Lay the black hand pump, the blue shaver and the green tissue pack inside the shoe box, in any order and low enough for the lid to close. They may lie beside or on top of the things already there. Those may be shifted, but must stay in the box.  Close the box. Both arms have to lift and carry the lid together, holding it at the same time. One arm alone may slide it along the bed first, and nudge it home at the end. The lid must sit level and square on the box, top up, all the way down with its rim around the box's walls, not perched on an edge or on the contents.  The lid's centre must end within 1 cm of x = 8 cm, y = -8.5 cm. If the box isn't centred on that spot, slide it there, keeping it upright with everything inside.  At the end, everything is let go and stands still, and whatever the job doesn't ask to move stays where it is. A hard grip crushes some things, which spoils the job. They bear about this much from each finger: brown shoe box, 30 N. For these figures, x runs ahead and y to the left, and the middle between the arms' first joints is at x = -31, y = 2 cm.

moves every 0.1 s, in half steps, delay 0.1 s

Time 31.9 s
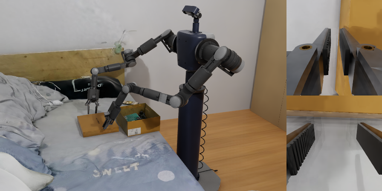C520 R397726751497595469409485463063e471633815 L429716669452586515457462582011e548649631

R501496496 L496502499e495494492
Le498496489
hold
hold
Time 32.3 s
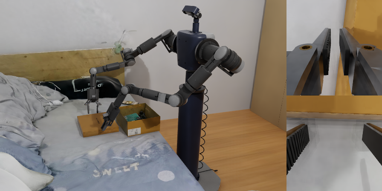C520 R397726750499595468408486463065e470631812 L429716669452587514456462581011e547648631

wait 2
R497506501499502502500 L495524507499502504500
R496514505 L489548511498502506500
R496518505499502502500 L494554515499502504500
R500516500 L494548515499500504500e492492493
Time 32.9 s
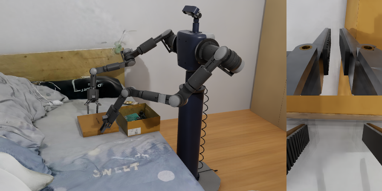C520 R396727750497594467408485464065e470632812 L426723670449585514458461582011e546648632

R507510488 L491528524e483480494
R510504474 L489510524
R510502474 L487498523
R508500479e505510498 L492496522
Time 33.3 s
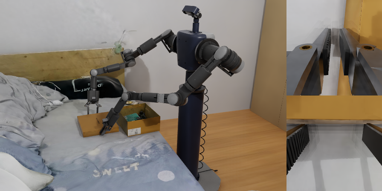C520 R397728747497594467408485465065e470632811 L425727674449585513458462582010e545646633

R506500489e505508504 L496498511
R503500493e504506508 L497498507
R501500496 L500498506
R501500496e504506508 L500498506
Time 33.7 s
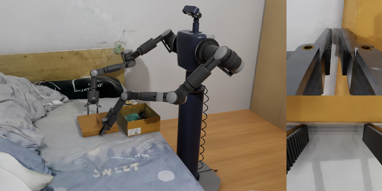C520 R397728747496595468408484465065e471633810 L424727674449585512458463583009e543645634

R501500496e504506508 L499498504e496496492
R504500495e504506508 L499496504e496496492
R503500497e503506510 L499496504
L498498506
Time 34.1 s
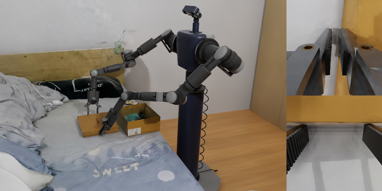C520 R397728747496595468408484465065e471633810 L424728674449585512457463582009e543644633

R501500496 L498498506
R501500496 L500496506
R501478496497500501500 L498474506
R502456494 L497454507501500498500
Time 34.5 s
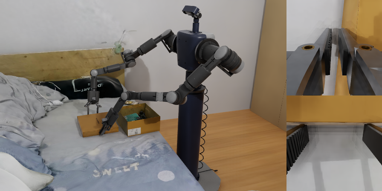C520 R397728747496595468408484465065e471633811 L425727674449585512457463583009e543644633

R498432499496500499500 L495426507504500495500
R496408499494500498500 L493400508505502493500
R494394498492498499500 L489386507505502493500
R494392498492498499500 L490384505504500495500
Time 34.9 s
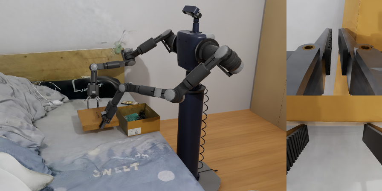C520 R398711747498593464407485466065e469631817 L425710674455588513455465582008e539637630

R509406499490498498500 L504396506507500492500e471444474
R526416499488496498500 L522408508509500488500e475446469
R557448502487498495500 L552438503506500485500
R580474504485496494500 L577462510507500481500
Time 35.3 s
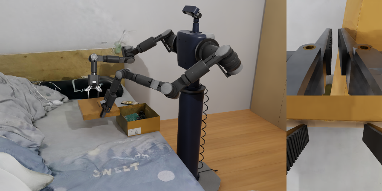C520 R403692746501590456408484465065e470631826 L431691674463592517451466580007e535630625

R599500509483494494500 L596486511510498478500
R608512508482494491500e559570569 L603496511511498476500e516520463
R612520510485496490500e564566563 L605504512508500478500e518520464
R615518507483496489500 L609504507507500477500
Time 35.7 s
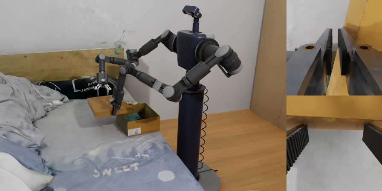C520 R425692746508583445408485464065e480641840 L453691675480595522444470577007e538634620

R616518509483494489500 L610504509509500476500
R614520511485496490500 L607506512511498476500
R614520509485496490500 L605506510510498478500
R616520509485496490500 L607506510508498478500
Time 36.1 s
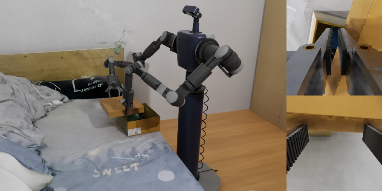C520 R448694747515574435408486463065e494651853 L476692677497596528438477575007e543640615

R610520509485496490500 L603506511508498478500
R606518508485496490500e578530542 L599506509510500478500e529530479
R577514505490496492500e557522526 L570504507507500486500e521518478
R552510503494498493500 L542504503504498491500
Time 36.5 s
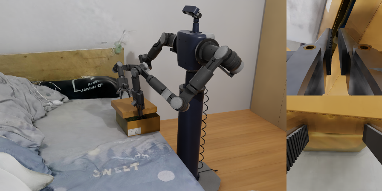C520 R468698748521566428408489463066e507656862 L496693678511594534434482573007e548646612

R525504501 L519502505
R510502502 L505500504
R504498500
L499498504
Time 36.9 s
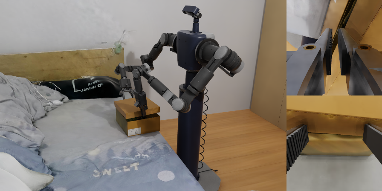C520 R470698748522565427408489462066e510657863 L499693678513593534433483573007e550648611

L499498504
L499498504
L500498504
L500498504
R503506499501500503500 L500508504
R501514496 L502516505501500503500
R503516497 L502520505503498503500
R503516497502502501500 L503520503
R505514498 L506516502
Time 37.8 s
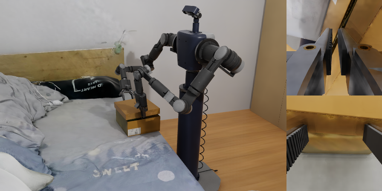C520 R470701748520567428408487463066e511657863 L499697678511593535433481572007e552649610

R508512496 L506514502
R510506495 L506506502e502498488
R515502495 L509500499e503498486
R515500495 L510500497
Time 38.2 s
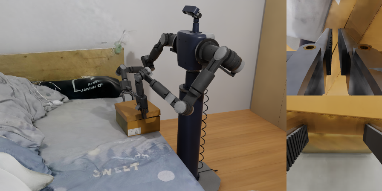C520 R471702748520567428408488464066e512658863 L500698678511593535433481572007e553651609

R515500495 L511502500
R510496495502498501500 L508504501504500501500
R509494499504498501500e489488507 L505508504506500502500
R507496498504500501500e490488509 L503510503506500502500
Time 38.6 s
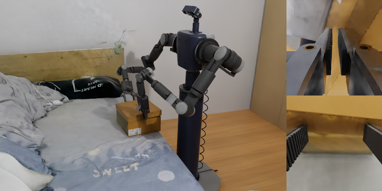C520 R473702747520568429408488463066e512658864 L502700678511593536433479572007e555652607

R504500500503500503500 L503510503505500504500
R504504500500498504500 L503510503500500504500
R504508500498498506500 L503510503499500504500
R503508499 L500508504500500504500
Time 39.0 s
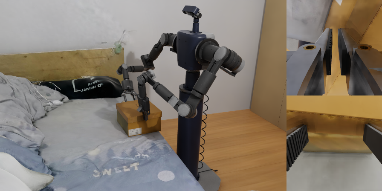C520 R473703747517569430409485462066e512657865 L502702678508593537434477571007e558654606

R504508500499500502500 L500506504
R503502499 L500502504
R505500498 Le503506510
R503500497 L499498504e503506510
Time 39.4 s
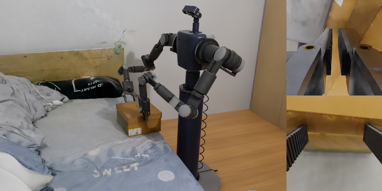C520 R473703747516569430409484463066e513657866 L502703677507593537434476571007e559655606

L500498506
L500498504
L500498504
R504498500 L500498504
L500498504
L499498504
L499498504
L500498504
R496508499 L495508507499500502500
R491514501 L488518508
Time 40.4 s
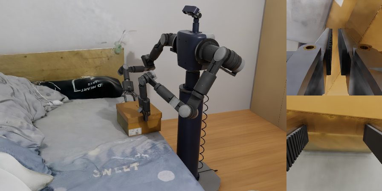C520 R473704748517569430409484463066e513657865 L502703678506593537434476571007e559656607

R494518500499500502500 L493522508502500501500
R496522500 L495522507
R500500500 L500500500500500500500
R500500500 L500500500500500500500
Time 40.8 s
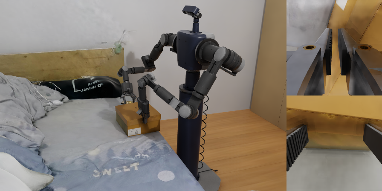C520 R472707748516569429409483462066e514658865 L502707678507593536434477571007e560656607

R498504499 L492502505
L499502502
L503498499
R502500501
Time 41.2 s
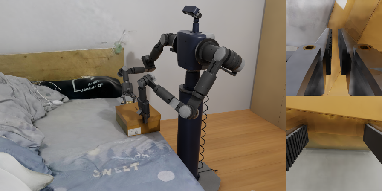C520 R471707748516569429409483463066e514658865 L501707678506593537435476572007e560656607

hold
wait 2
R500504500499500502500 L499506502499500502500
R500510500499500504500 L499510502499500504500
R500512500498500506500 L502510501498500506500
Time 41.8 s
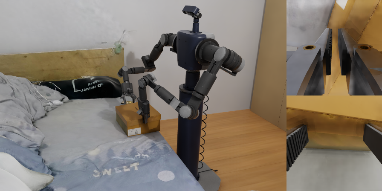C520 R471708748515569429409481463066e515658865 L501707678505593537435475572007e561657607

R502512501498500506500 L502510501
R502510501 L502510501499500504500
R502508501499500502500 L502508501e511514515
R499506508 L504504495e512514513
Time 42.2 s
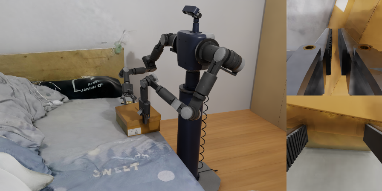C520 R471709748513568428410478463067e517659866 L501708677501593536436473572007e563658607

R496504516 L508500490
R493502519 L507500486
R494500515e498486516 L505500487
R496500509e497488514 L504502491
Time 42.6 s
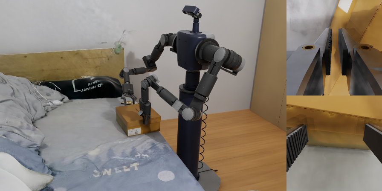C520 R471709749513567427410477463067e517658867 L501709676501593536436473572008e564660608

R500502506 L501502496
hold
hold
hold
R478490526 L503490469499500502520
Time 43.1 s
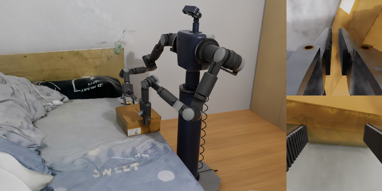C520 R471710750513568428410478463067e517657869 L502709676501593536436473572008e565660606

R458480548 L504480438499500502520
R440470558500502500506 L497470418498500499540
R431464558500502500506 L490462413498500499535
R443470545502502501507 L487468431499498502538
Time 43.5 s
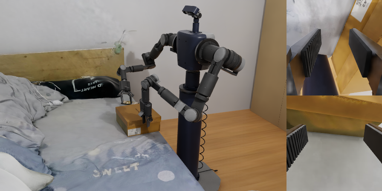C520 R461704760514567427410478463070e513652871 L502703662502593536436473572053e566658599

R460478528501500503505 L490478453499498502522
R480488514 L496490477500500500512e499496497
R492496504 L496496492e498502506
L500500500
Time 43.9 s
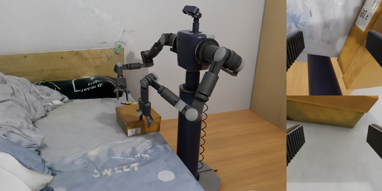C520 R456702764513568428410477462073e510650872 L501700655501593536436473572073e566655595

hold
hold
hold
hold
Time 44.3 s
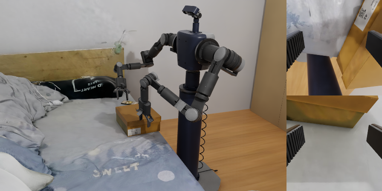C520 R456701764513568428410477462073e510650872 L501700655501593536436473572073e566655595

hold
hold
hold
hold
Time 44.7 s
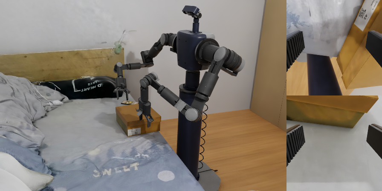C520 R456701764513568428410477462073e510650872 L501700655501593536436473572073e566655595

hold
hold
hold
hold
